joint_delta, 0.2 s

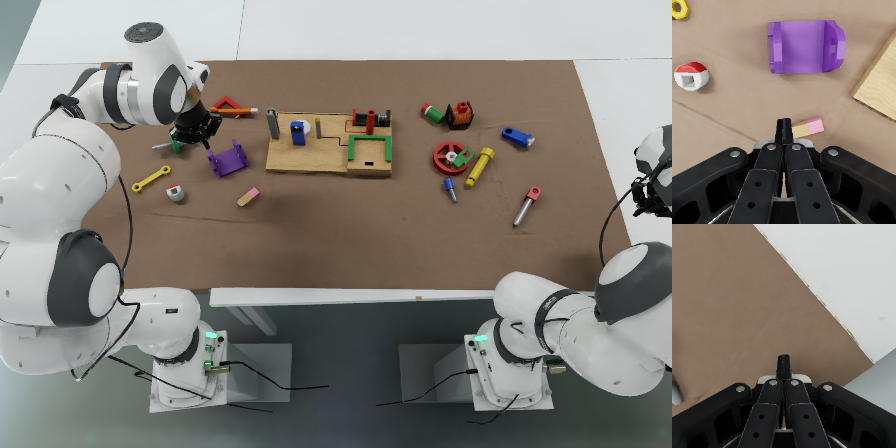R joints -27 -28 -20 -148 -11 121 6, 268 -707 142, 0 1 -100, -70 -72 0, 0. L joints -3 -20 -11 -135 -5 118 -31, 446 350 185, 1 -2 -100, 42 -90 2, 1. Camera -179 1 1049, 42 2 -91, 0 -100 -2

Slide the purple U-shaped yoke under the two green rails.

R500500500500500500500501 L528505516520515477488499
